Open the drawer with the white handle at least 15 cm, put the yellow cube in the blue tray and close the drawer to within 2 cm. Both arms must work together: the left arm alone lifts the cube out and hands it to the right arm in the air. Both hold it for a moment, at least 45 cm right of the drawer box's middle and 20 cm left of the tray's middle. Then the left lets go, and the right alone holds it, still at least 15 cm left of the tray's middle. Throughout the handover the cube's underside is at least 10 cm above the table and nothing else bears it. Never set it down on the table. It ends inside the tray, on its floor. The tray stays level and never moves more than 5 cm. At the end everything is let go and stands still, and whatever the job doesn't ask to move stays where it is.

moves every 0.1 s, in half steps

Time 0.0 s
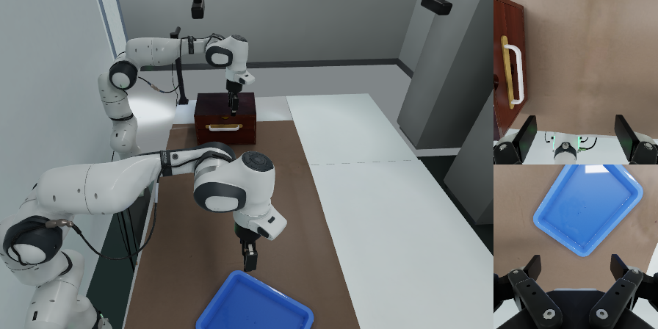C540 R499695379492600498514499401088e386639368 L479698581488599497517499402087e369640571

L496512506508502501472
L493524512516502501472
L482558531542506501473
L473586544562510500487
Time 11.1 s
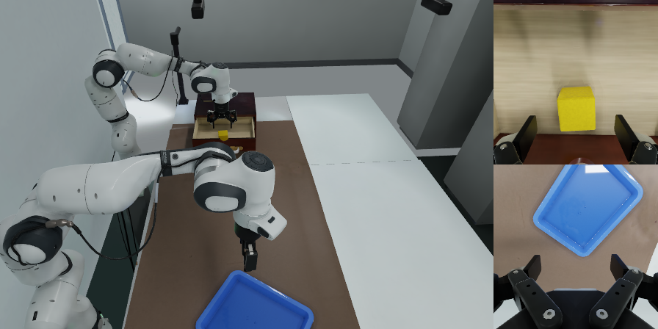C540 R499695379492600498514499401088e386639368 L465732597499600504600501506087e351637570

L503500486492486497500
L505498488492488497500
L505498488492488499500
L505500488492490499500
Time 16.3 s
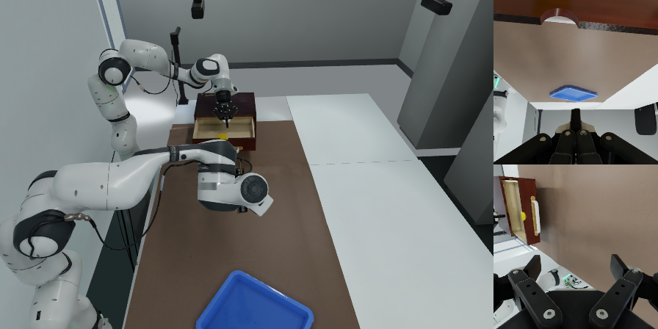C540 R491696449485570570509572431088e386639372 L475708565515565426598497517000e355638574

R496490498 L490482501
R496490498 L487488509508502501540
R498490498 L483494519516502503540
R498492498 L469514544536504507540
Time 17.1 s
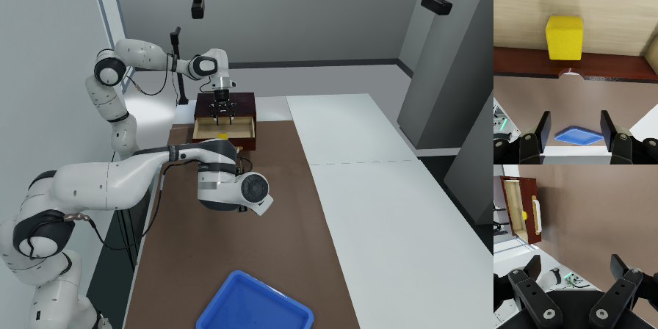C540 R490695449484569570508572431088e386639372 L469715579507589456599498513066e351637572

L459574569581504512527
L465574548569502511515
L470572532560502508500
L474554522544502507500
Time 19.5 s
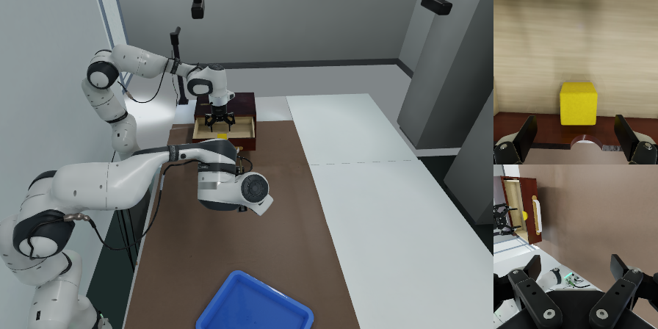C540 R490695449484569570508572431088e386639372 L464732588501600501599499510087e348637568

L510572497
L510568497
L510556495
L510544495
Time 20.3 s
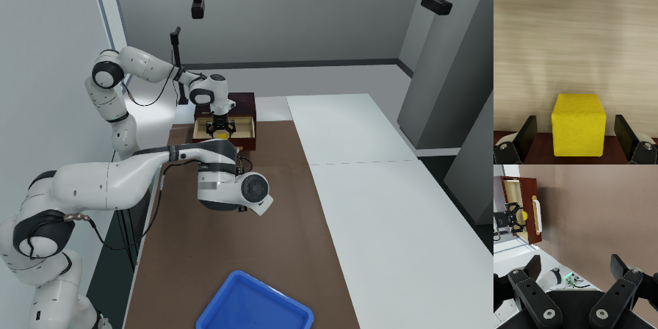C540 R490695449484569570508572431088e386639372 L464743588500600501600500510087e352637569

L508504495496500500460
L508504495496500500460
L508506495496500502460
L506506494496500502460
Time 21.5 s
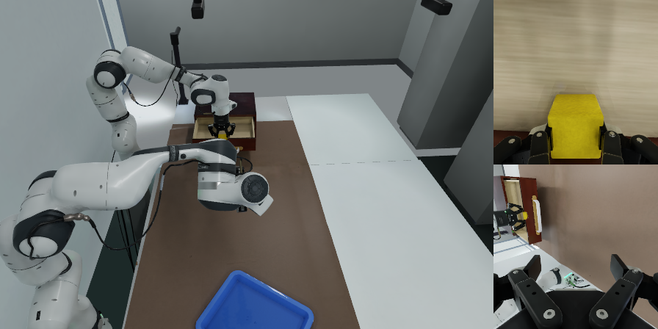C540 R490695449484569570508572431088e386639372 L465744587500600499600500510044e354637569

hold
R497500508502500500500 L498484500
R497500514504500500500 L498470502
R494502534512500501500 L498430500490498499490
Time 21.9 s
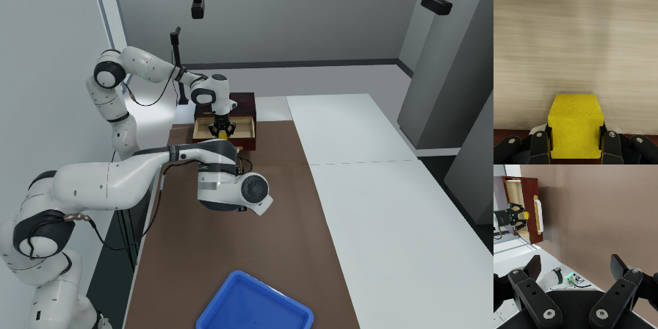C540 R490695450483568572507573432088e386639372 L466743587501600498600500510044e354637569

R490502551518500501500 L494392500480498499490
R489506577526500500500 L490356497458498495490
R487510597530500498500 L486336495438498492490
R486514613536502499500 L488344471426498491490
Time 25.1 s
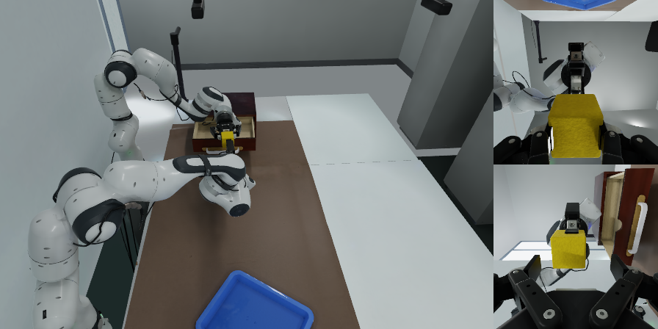C540 R479697513484500599500600500088e401647386 L478695520515499401599499515044e363639573

R496498496
R496498496
R496498496 L504502502
R496498496 L504502502
R496498496 L504502502
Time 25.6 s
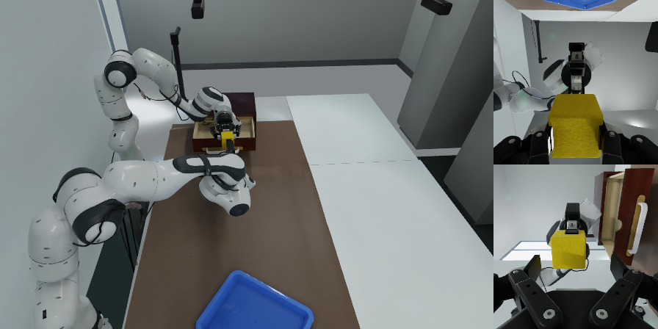C540 R479697513484500599500600500088e401647386 L478695520515499401599499515044e363639573

R496498496
R496498496
R496500496
R496502496
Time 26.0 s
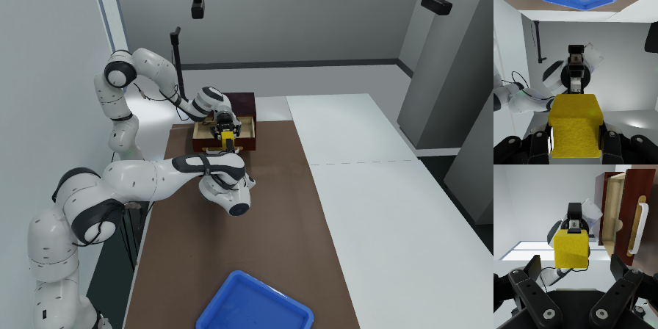C540 R479696513484500599500600500088e400647386 L478695520516499401599500516044e363639573

R496504498
R498504498
hold
hold
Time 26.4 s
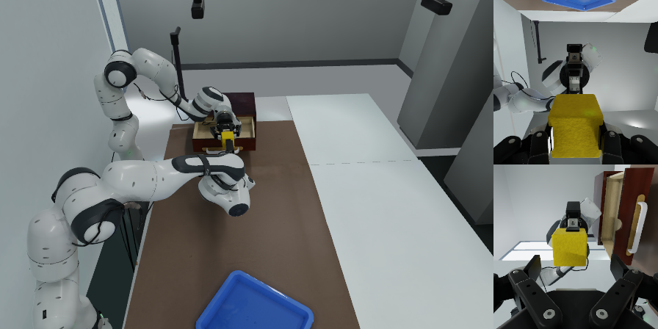C540 R479696513485500599500600500088e400647386 L478695521516500401599499516044e363639573

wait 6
R499498514
R496498528
R492496552
R491496574
R495494574
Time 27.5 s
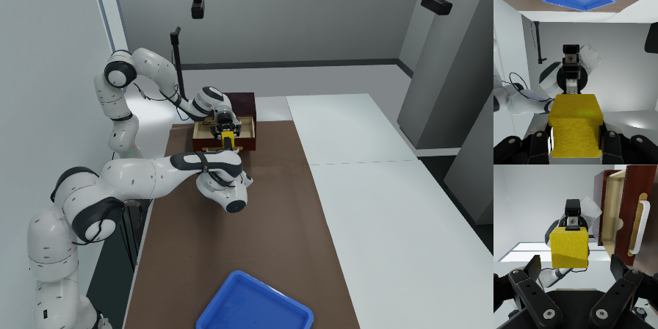C540 R477696517485501599500600499088e399647387 L478695521516500401599499516044e363639573

R501496568
R513500549
R520504535
R522506526
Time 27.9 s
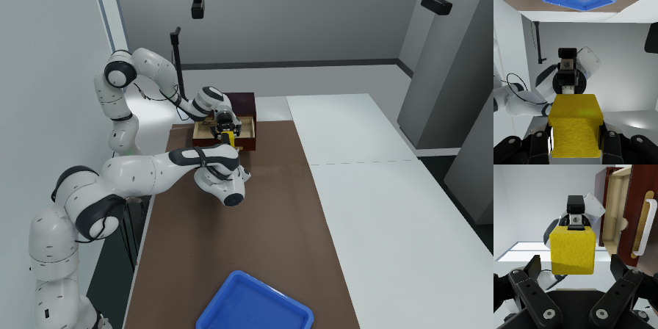C540 R475695522485501599501600499088e399648389 L478695521516500401599499516044e363639573

R521504521
R517504521502498502460
R517502521502498502460
R515502519502498502460
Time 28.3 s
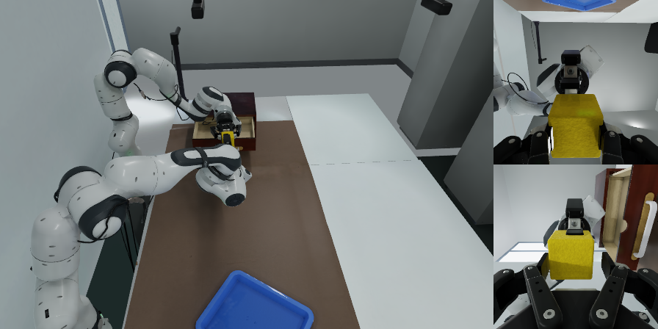C540 R476695523485500599500600500060e401649389 L478696521516500401599499516044e363639573

R511502517502498502460
R505502510500498500460
R500504504500498500460 L498496496
R496504500498498500460 L495494492
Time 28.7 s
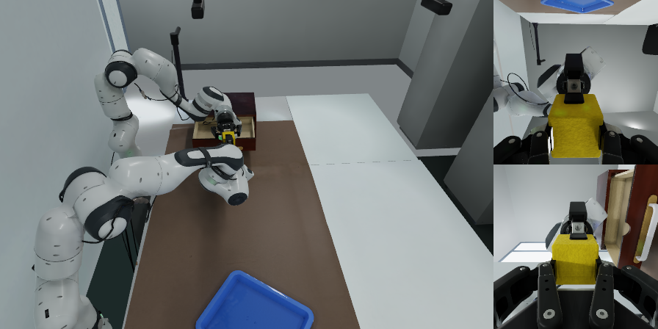C540 R478695525485499599500600501044e403650390 L479696522517501401599500517044e364639573

R496504498498500500460 L495492490
R496502498498500500460 L493492489
R494502498 L493492489
R496504498 L493492489
R496504498 L493492489
R494502498 L495492490
R494502498 L495492490
R496504498 L495492490
R496504498 L495492490
R496504498 L495492490
R494502498 L495492490
R496502498 L495492490
R496504498 L495492490
R494504498 L495492490
R494504498 L493492489496502500540
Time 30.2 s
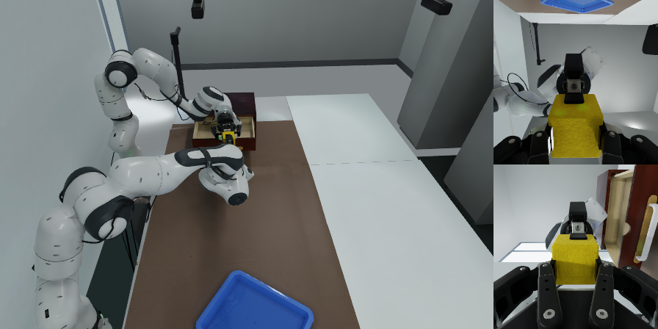C540 R478695525485499599499600501044e403650391 L479696522517501401599500517044e364639573

R494504498 L493492489496502500540
R494504498 L493492489496502500540
R496502498 L496494494498500500537
R496500496 L504498506498496500525
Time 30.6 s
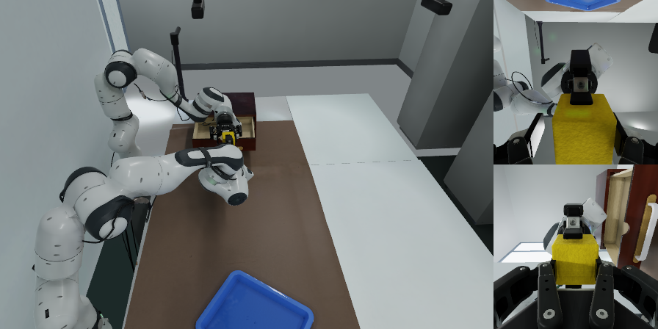C540 R478696525485499599499600500044e403650391 L477696519513500401599499513074e364639573

R498498496 L507500515498494500513
R496496496 L507500517498494500500
R496496496 L505502514
R498496496 L503502512
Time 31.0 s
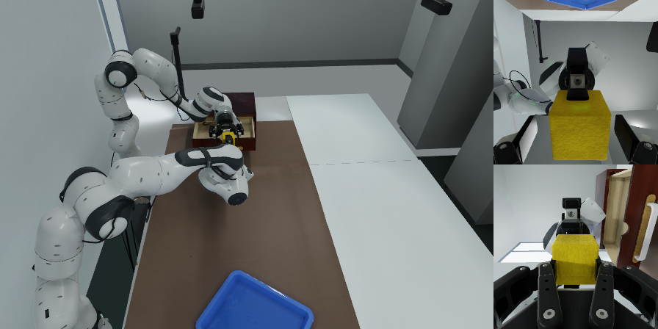C540 R478696525485500599499600500044e403650391 L478695520515499401599499515087e364639573

R498496496 L502504506
R498496496 L500504502
R498496496 L498504500
R498496496
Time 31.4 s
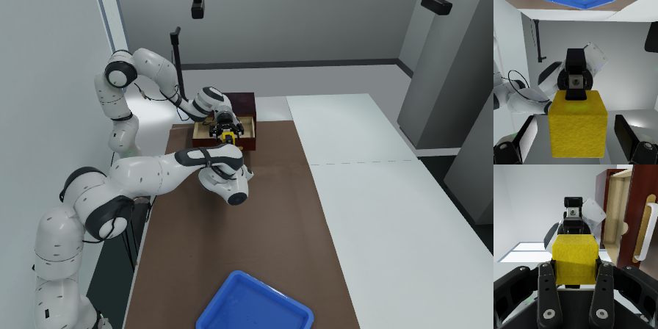C540 R478696525485500599500600500044e403650391 L478695521516499401599500516087e364639573

R498496496
R498498496 L497502510510500501500
R498502496 L496502522518500501500
R501504480496500500490 L490510549542502503500
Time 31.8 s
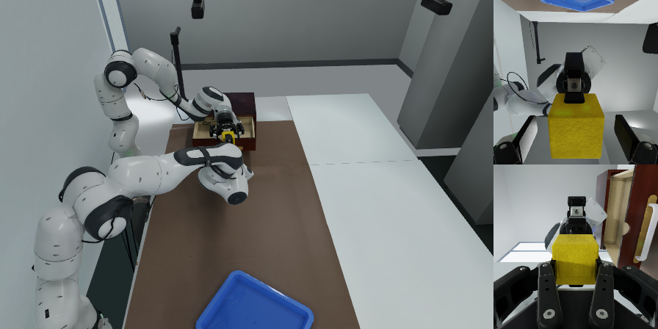C540 R478695525485500599500600500044e402650390 L479696522516502401599500516087e362639573

R503504464490500499490 L481518571564506506500
R512510421478500496490 L480538581580506510500
R516512381468500496490 L480554579590504508500
R523524347460500493490 L482584563594504509500
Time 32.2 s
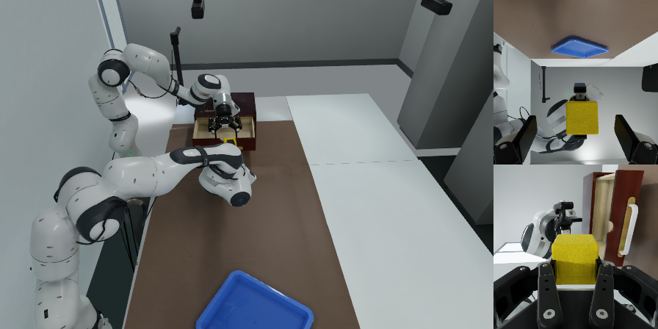C540 R481698515484513598502599488044e400647387 L475703534513539409599498514087e356638572

R522534327456502493490 L483606547596506509500
R517544323454500495490 L483620537595506511500
R510552324454498495490 L483626537593506511500
R510556328456498497490 L483628539594506509500
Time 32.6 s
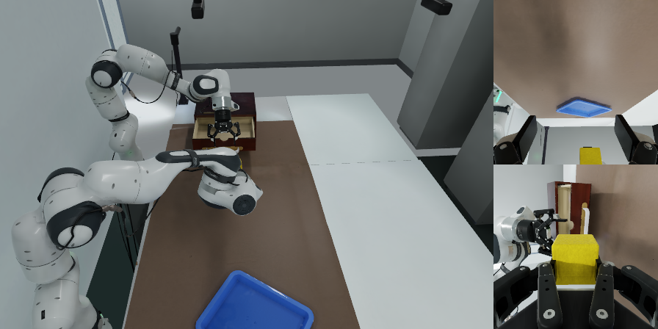C540 R487705487487539591507592462044e393642379 L473721539508578438599498510087e352637569

R512558332456498497490 L481628543594506509500
R512558334456498497490 L479626547594506509500
R514558337456496497490 L481626547594506509500
R514556337456496497490 L488616563584508506500
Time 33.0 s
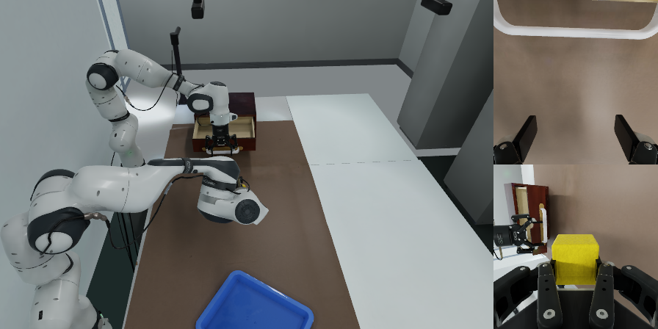C540 R491714461490561578510579439044e389640375 L468740545502598482600500507087e353638566

R516556337454496497490 L496606580572508505500
R516556337454498497490 L505578601546506503500
R515556339454498497490 L510552615526504502500
R513556339456498497490 L512526619514502501500
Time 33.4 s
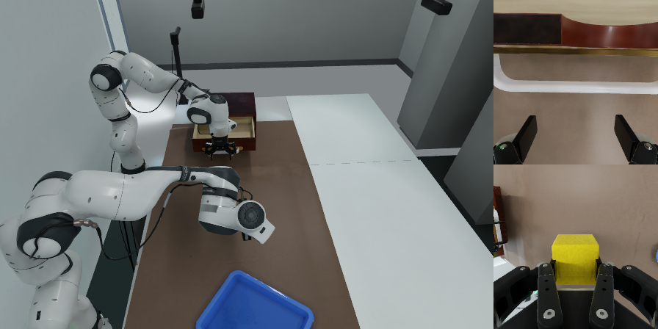C540 R496723434493580559513560421044e388639372 L466752558499600505600501507087e357638565

R513558339456498497490 L512508617508504499500
R515558339456498497490 L510500621506506498500
R517558339454498497490 L507498629506508498500
R521560341454498497490 L506496645508506499500
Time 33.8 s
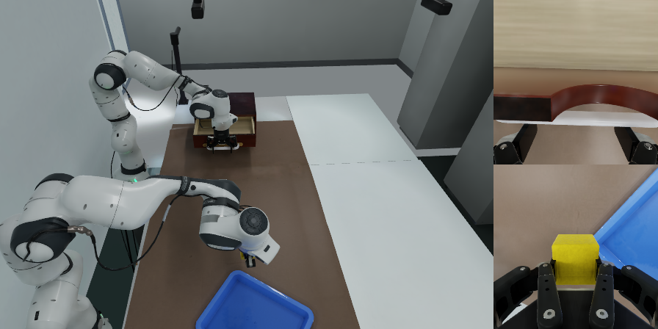C540 R500731407495593537514537408044e388639369 L466752573498600505600501507087e358638567

R525562341454498495490 L503496655508506499500
R529568344454498495490 L503496659508506497500
R531576344454500495490 L503496657508506499500
R530602366460500497490 L502496642508506499500
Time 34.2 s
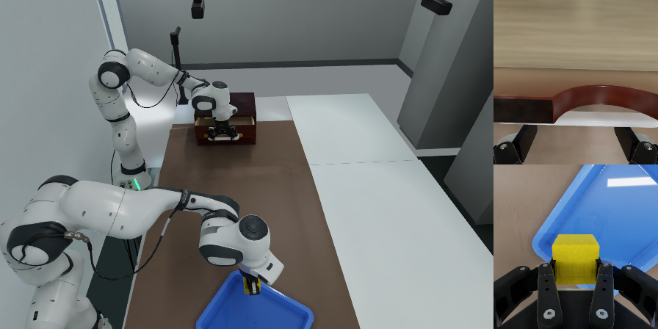C540 R503738384499599515515515402044e388639368 L465752590500600504600500507087e358638570

R528626386466500498490 L503496629508506501500
R519638431478498500490 L506498609508506503500
R512640467488498503490 L509498595508506503500
R507614490496498504490 L510500579510506503500
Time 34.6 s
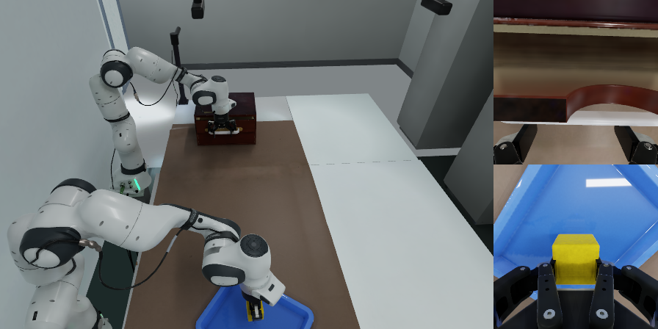C540 R506756370501600501515501401044e395642368 L464751605501600504600499508087e358638572

R506586498 L511502571510506503500
R504560500 L512502557508508505500
R504544500 L513502547508508505500
R502538502 L513502539508506505500
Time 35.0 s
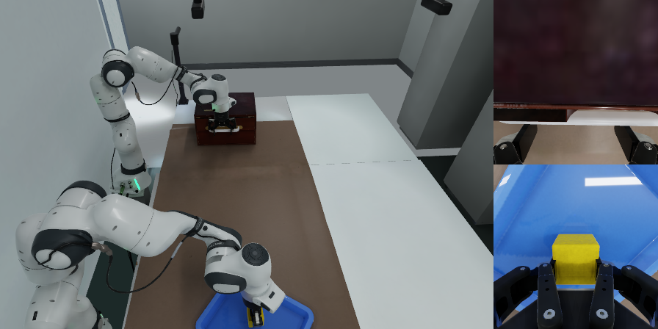C540 R506764370501600500515500401044e400644369 L464751609501600505600499507087e359638572

R502540502 L514502535508506505500
R502542502 L514502535508506505500
R502544502 L514502535508506505500
R502538504 L512502529506504502500
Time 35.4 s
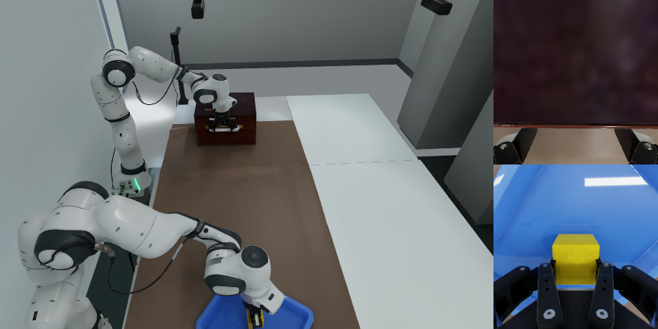C540 R506766370501600500515500401044e401644369 L464751611500600506600499506087e359638573

R502532504 L511502521
R502526504 L507502511
R502522504 L502500504
R502520504
